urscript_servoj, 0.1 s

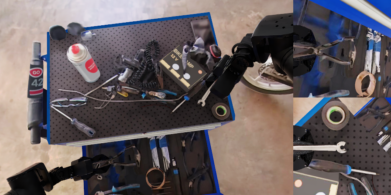R joints 56 -161 -4 -62 -47 -49 47, 522 -272 14, -6 13 -99, 68 73 6, 12. L joints 111 112 60 -104 37 0 -19, 304 182 -225, 9 -63 -77, -99 -14 0, 21. Camera 308 -14 761, 27 -2 -96, -13 -99 -2
servoj([0.9722, -2.8098, -0.0768, -1.0753, -0.8233, -0.8527, 0.8170]) # right
rq_move(221) # right
servoj([1.9330, 1.9463, 1.0401, -1.8129, 0.6512, -0.0008, -0.3277]) # left
rq_move(196) # left

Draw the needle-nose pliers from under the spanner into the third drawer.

servoj([0.9722, -2.8067, -0.0825, -1.0760, -0.8200, -0.8495, 0.8198]) # right
rq_move(255) # right
servoj([1.9351, 1.9507, 1.0378, -1.8132, 0.6534, -0.0056, -0.3345]) # left
rq_move(255) # left
